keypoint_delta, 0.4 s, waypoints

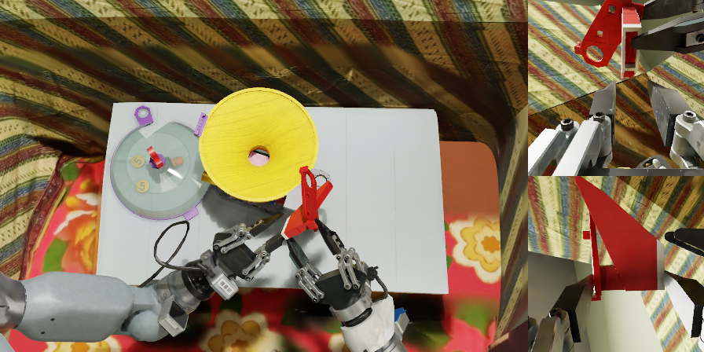R 60 993 189, -53 -34 77, -72 66 -20, 58. L 30 1037 209, 76 -48 43, 64 48 -60, 26. Camera 1316, 0 96 27, 100 0 0

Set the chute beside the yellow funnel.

R500500500489510497510490503 L526477515499499502505503497
